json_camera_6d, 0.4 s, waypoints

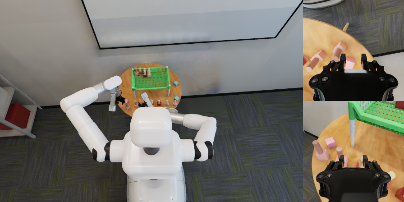R -72 12 1402, -46 -35 82, 83 -50 25, 39. L -243 12 1381, 2 48 88, -99 -11 9, 28. Camera 1340, -2 -48 -88
{"right": {"position": [-0.072, 0.012, 1.402], "rotation": [-0.320, -0.795, -0.516, 0.829, -0.498, 0.254], "gripper": 0.039}, "left": {"position": [-0.243, 0.012, 1.381], "rotation": [-0.143, 0.868, -0.475, -0.989, -0.114, 0.089], "gripper": 0.028}}

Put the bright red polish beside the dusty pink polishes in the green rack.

{"right": {"position": [-0.049, 0.006, 1.405], "rotation": [-0.325, -0.799, -0.505, 0.833, -0.495, 0.246], "gripper": 0.038}, "left": {"position": [-0.243, 0.012, 1.381], "rotation": [-0.143, 0.868, -0.475, -0.989, -0.114, 0.089], "gripper": 0.029}}
